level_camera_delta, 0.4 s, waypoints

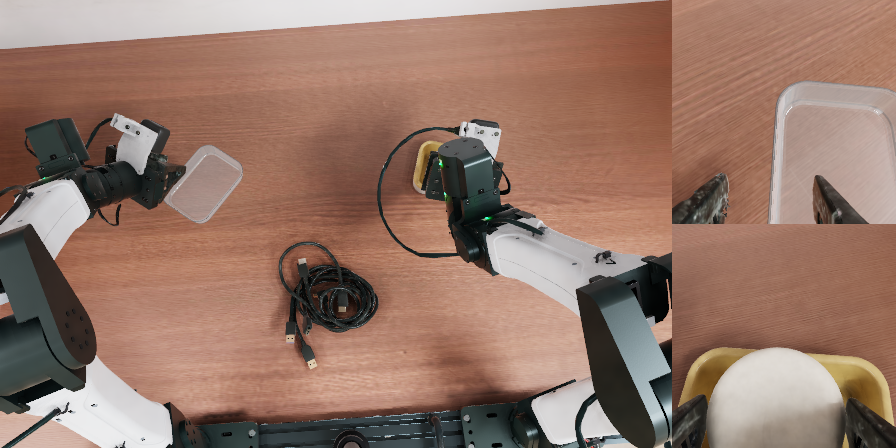R 202 717 357, 13 62 78, 98 2 -17, 65. L -280 730 356, 44 68 59, 84 -9 -53, 37. Camera 786, 0 95 32, 100 0 0

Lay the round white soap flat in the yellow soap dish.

R501513497496500499496 L500500500500500500499
